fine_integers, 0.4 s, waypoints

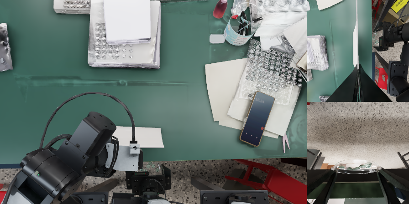R 107 18 -42, 53 2 -85, -2 100 1, 92. L 172 100 179, 21 -28 -94, -97 2 -23, 1. Camera 144 2 797, 23 0 -97, -1 -100 0
10711,1812,-4246,-281,25795,154,9206,17219,10043,17914,21020,-22198,5501,125

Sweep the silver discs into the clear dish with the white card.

10705,1811,-4247,-277,25788,149,8716,10675,11306,17479,21902,-21855,5025,0
